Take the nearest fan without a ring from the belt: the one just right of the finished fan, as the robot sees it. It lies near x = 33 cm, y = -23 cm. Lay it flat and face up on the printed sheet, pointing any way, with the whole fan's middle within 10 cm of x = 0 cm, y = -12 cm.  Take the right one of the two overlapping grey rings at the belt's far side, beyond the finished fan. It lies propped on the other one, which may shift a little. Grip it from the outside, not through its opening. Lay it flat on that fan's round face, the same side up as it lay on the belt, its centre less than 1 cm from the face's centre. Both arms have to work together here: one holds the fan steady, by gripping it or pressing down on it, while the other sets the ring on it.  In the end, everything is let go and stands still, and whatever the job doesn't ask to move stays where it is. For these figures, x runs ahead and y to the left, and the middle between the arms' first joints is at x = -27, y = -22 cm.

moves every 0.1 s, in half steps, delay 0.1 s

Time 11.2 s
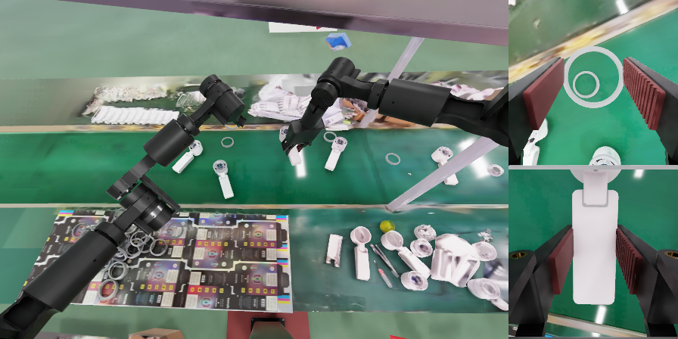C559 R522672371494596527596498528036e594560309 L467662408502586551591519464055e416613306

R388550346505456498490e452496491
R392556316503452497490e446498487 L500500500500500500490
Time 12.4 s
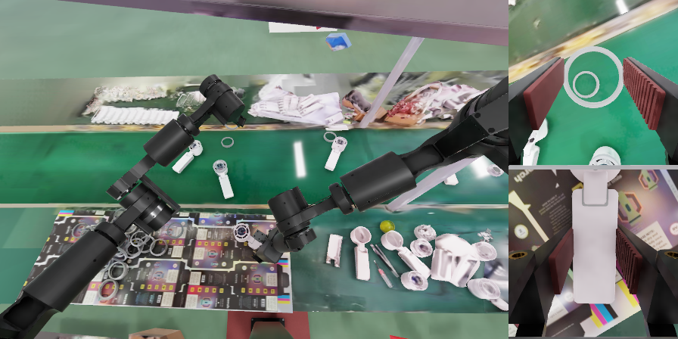C559 R493693290478596516558500581036e574559303 L467662408502586551591519464055e416613306

hold
L500500500500500500504
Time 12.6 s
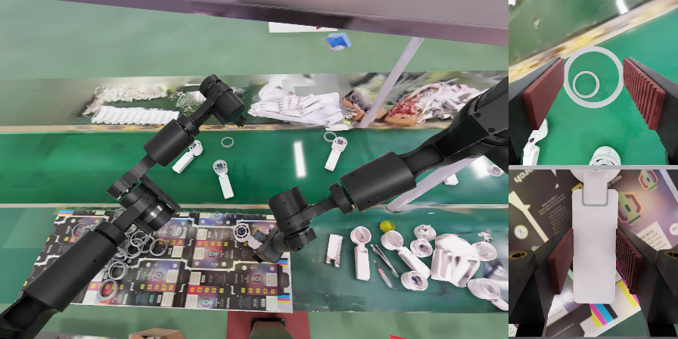C559 R493693290478596516558500581036e574559303 L467662408502586551591519464055e416613306

R500502500
R500504500
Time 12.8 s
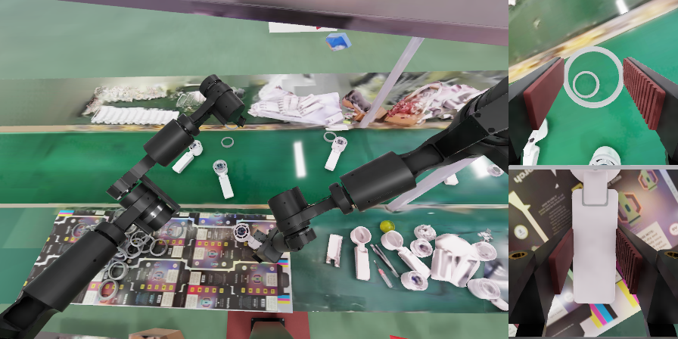C559 R493693291478596516558500581036e574559303 L467662408502586551591519464055e416613306

R499504498 L500500500500500500490
R500506500
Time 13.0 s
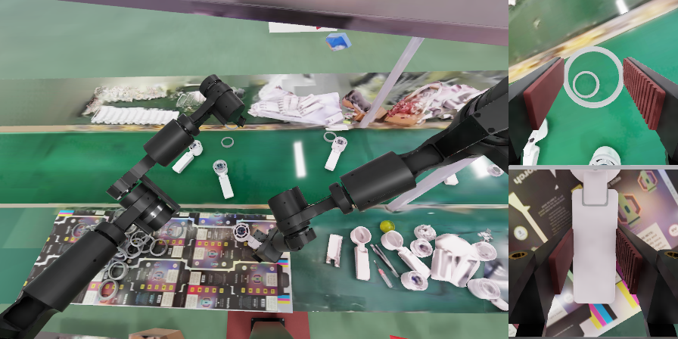C559 R493694291478596516558500581036e574559303 L467662408502586551591519464055e416613306

R500506500 L500500500500500500504
R499506498
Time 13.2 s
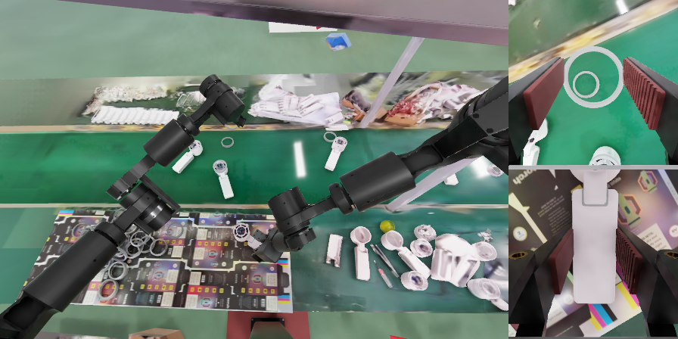C559 R493694291478596516558500582036e574560303 L467662408502586551591519464055e416613306

R501506497
R500504500 L500500500500500500490
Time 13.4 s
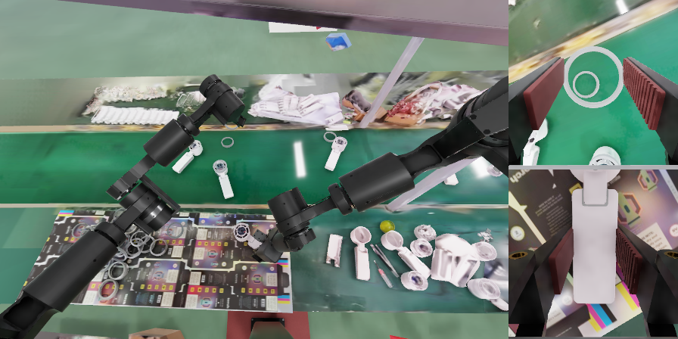C559 R493695291478596516558500581036e573560303 L467662408502586551591519464055e416613306

R500504500
R499506498 L500500500500500500504
